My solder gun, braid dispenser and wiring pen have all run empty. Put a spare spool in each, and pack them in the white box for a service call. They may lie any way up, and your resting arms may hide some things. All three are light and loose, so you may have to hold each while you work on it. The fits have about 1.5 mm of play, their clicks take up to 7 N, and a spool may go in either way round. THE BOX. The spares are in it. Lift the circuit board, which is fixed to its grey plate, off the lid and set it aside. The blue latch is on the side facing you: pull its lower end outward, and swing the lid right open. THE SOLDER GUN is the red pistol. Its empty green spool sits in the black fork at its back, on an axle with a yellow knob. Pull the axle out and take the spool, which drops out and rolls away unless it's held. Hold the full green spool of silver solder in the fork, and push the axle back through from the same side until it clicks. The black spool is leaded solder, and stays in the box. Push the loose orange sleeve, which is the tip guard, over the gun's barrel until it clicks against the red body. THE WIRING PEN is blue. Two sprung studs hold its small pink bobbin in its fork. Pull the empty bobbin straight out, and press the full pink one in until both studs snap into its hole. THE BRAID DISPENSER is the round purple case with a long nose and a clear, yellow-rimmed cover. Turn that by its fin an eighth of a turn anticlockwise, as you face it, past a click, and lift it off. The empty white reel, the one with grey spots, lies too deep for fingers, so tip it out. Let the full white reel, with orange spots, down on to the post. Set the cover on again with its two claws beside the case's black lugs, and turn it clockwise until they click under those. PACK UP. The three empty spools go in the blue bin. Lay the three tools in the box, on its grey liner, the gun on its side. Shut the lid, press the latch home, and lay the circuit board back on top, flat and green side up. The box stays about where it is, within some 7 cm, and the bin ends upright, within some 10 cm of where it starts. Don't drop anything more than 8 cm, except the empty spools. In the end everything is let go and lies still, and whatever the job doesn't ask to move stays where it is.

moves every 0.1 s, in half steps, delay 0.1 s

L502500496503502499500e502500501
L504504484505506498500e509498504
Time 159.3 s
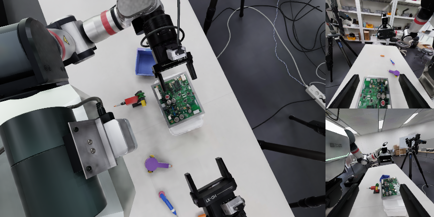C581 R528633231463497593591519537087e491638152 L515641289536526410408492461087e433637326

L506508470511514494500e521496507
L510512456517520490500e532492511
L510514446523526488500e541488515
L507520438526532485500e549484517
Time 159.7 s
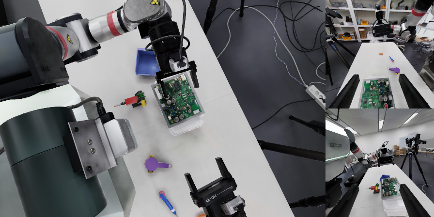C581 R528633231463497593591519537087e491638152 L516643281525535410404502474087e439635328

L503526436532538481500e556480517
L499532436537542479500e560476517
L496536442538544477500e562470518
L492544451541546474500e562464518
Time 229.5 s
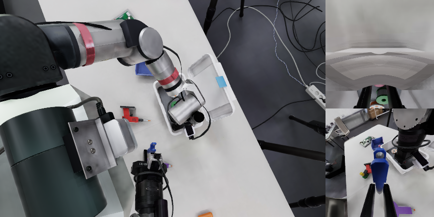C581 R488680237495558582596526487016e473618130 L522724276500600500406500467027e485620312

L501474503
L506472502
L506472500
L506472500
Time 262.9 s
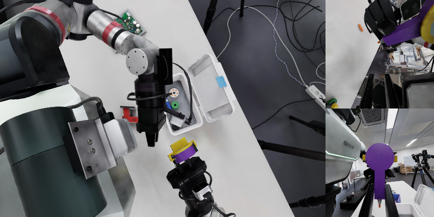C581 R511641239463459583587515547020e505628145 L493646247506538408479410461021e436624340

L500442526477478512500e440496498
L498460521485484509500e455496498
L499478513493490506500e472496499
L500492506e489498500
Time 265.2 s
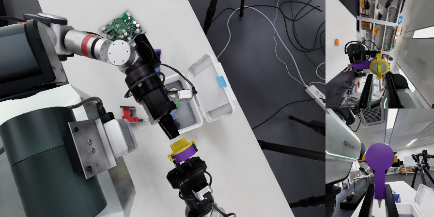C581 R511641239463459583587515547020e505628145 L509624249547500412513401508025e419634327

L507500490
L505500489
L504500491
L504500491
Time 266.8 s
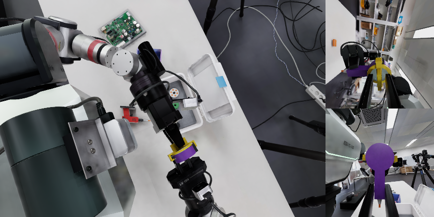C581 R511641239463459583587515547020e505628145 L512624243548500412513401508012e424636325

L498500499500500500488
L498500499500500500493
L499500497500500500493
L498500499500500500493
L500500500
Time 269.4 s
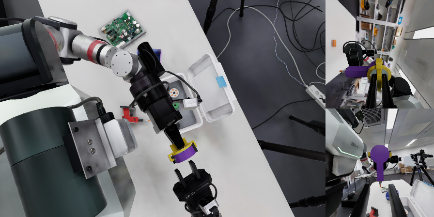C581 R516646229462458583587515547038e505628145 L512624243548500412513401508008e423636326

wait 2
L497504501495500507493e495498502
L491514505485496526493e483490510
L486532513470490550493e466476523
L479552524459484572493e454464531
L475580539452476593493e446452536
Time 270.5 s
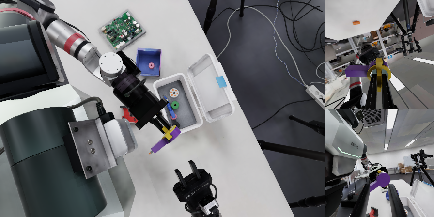C581 R516646229462458583587515547038e505628145 L501656260570523433571489570008e408619337

L388652581473446604493e463430526
L381632576481452590493e475438524
L396596560491462568493e484450517
L428556537497476542493e490470509
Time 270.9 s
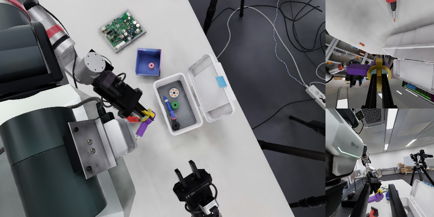C581 R516646229462458583587515547038e505628145 L479683275565559452532537588008e402608342

L469520513499492517493e497488503
L491504501
hold
hold
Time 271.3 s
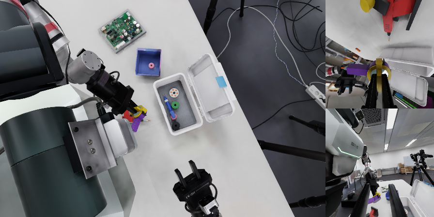C581 R516646229462458583587515547038e505628145 L476685277562564454525539589008e401605343

hold
R497502501498500504500e501498498
R490504509494496519500e499500497
R480508517488492543500e496500498
R472516525482490562500e494500498
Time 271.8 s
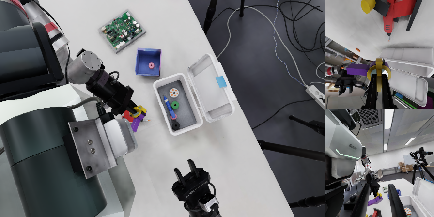C581 R515647231467456584582531548038e505628145 L475686277562564454525539588008e401605343

R462528529476488577500e493500495
R451538529471484590500e492500494
R442550525466482601500e492498494
R432564517463484608500e492498492
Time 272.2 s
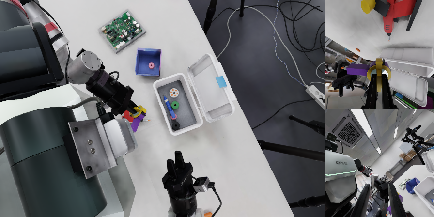C581 R506654237487460591538582542038e503628144 L475686277562564454525539588008e401605343

R419574507460484611500e491498492
R408578498458484608500e491496490
R404576485459486602500e493496491
R404570477461488592500e493494491
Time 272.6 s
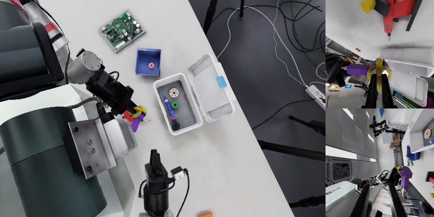C581 R488671237500485599460591514038e502627143 L475686277562564454525539588008e401605343

R411558473465490577500e495496491
R428540474474494556500e496496494
R455522483483496534500e497498497
R482508492495498513500e499498497
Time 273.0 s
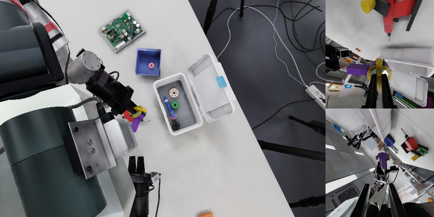C581 R474680233498503600427568496038e501626141 L475686277562564454525539588008e401605343

R496500498
hold
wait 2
R498506540e496518516
R496510618e489548552
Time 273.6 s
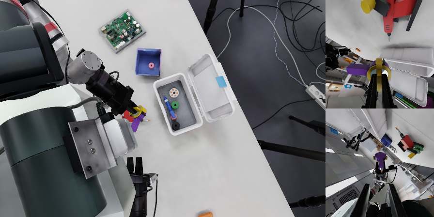C581 R473681235497505600424565495038e500628144 L475686277562564454525539588008e401605343

R499502636e491552561
R500492572e497526533
R501498513
hold
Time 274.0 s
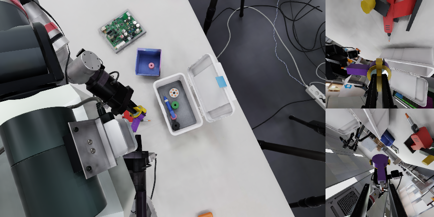C581 R473681252497504600424565495038e499634150 L475686277562564454525539588008e401605343

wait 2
R498502504
R497504512503504499500
R496506516503504499500
R495506513503504499500
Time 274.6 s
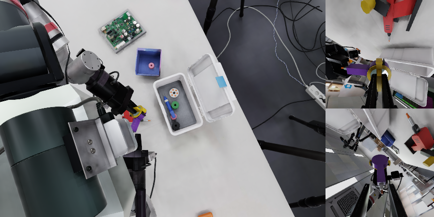C581 R472682254499503600425566497038e498636152 L475686277562564454525539588008e401605343

R499502508
R499500508
R500500511
R500500511
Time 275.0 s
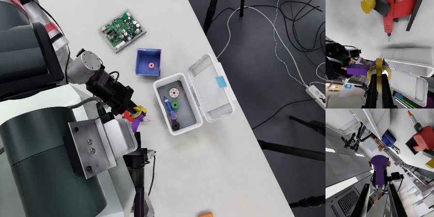C581 R472682256500502600425566498038e496637153 L475686277562564454525539588008e401605343

R501500509
R501500509
R502500512
R502500510
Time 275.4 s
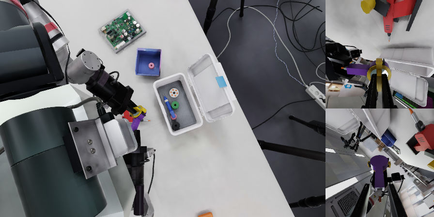C581 R472682257500502600425566498038e496638154 L475686277562564454525539588008e401605343

R501500509
R501500509
R501500509
R501500507
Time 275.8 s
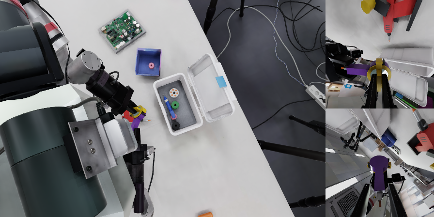C581 R472682259500502600425566498038e496638155 L475686277562564454525539588008e401605343

R501500509
R501500507
R501500507
R501500507
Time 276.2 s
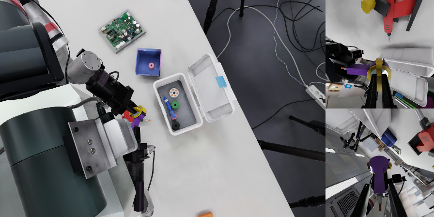C581 R471682260500503600425566498038e496639156 L475686277562564454525539588008e401605343

R502500510
R501500507
R501500503500500500462
R502500501500500500462
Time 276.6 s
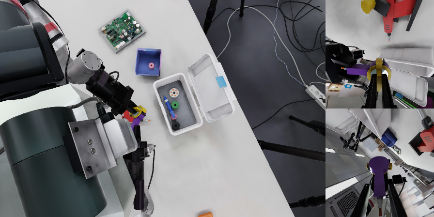C581 R472682261500502600425566498024e495639156 L475686277562564454526539588008e401605343

R502500501500500500477
R502500501500500500481
R500500500500500500481
R500500500500500500481
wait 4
L502500501491490507493
L502500501481480514493
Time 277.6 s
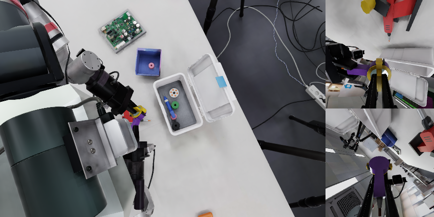C581 R472682262500502600425566498020e496639156 L475686277561564454522542588008e401605342

L502498501479476515493
L502498501479476515493
L502500501480476517493
L502500501480476517493
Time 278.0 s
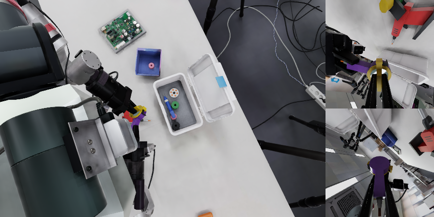C581 R472682262500502600425566498020e496639156 L475685277562564455501557582008e399605341

L502500501480476517493
L502500501478476517493
L502500501478476517493
L501500503480476517493
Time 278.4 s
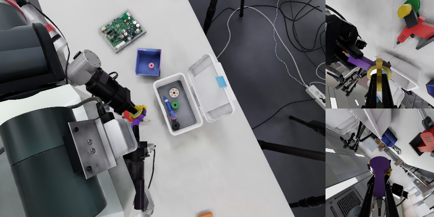C581 R472682262500502600425566498020e496639156 L475685277561565455480568571008e398605340

L501500503480476516493
L502500501480476516493
L496494505487486510493
L489488511
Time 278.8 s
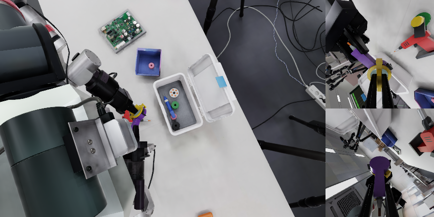C581 R472682262500502600425566498020e496639156 L475685277561565456463573557008e397605340

L486486513
L486486513e498472510
L486484513e498472510
L484486513
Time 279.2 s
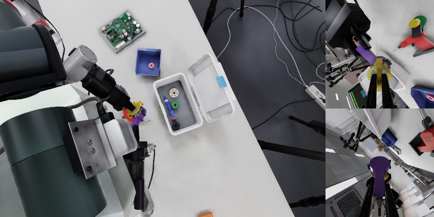C581 R472682262500502600425566498020e496639156 L473682279562565456463574557008e396601341

L490492509
L497498503
hold
hold
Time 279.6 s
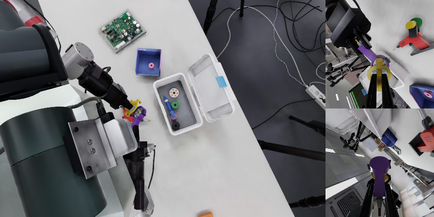C581 R472682262500502600425566498020e496639156 L471680280561565456463573557008e395598341

hold
L500500500501500498493e500500500
L505496498502506494493e502500501
L508490491505512489493e504502502
L514480487505516483493e504502502
L514476482505522478493e506502502
